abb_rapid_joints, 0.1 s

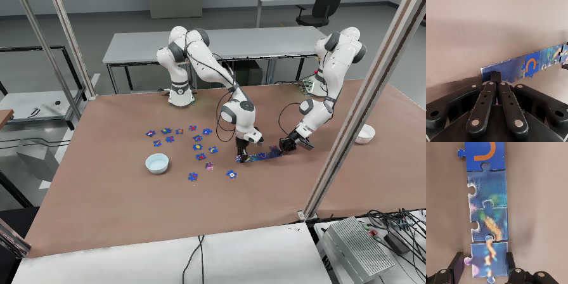R joints 7 47 22 -95 -23 137 -53, 600 -218 14, 0 0 -100, 100 6 0, 54. L joints -20 56 -22 -87 -29 157 -6, 588 7 16, 1 -57 -82, 1 -82 57, 0. Camera 1492 -486 987, -73 9 -68, 12 99 0
T_ROB_R: MoveAbsJ [7.1,46.5,22.3,-95.3,-23.1,137.1,-53.1], vmax, fine, tool0;
T_ROB_R: g_MoveTo 53.9;
T_ROB_L: MoveAbsJ [-20.3,55.8,-21.8,-87.0,-28.7,156.8,-6.0], vmax, fine, tool0;
T_ROB_L: g_MoveTo 0.1;

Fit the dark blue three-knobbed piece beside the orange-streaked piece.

T_ROB_R: MoveAbsJ [7.1,46.8,22.3,-94.7,-23.1,136.9,-53.2], vmax, fine, tool0;
T_ROB_R: g_MoveTo 42.1;
T_ROB_L: MoveAbsJ [-20.3,56.6,-21.8,-86.4,-28.7,156.8,-5.9], vmax, fine, tool0;
T_ROB_L: g_MoveTo 0.0;
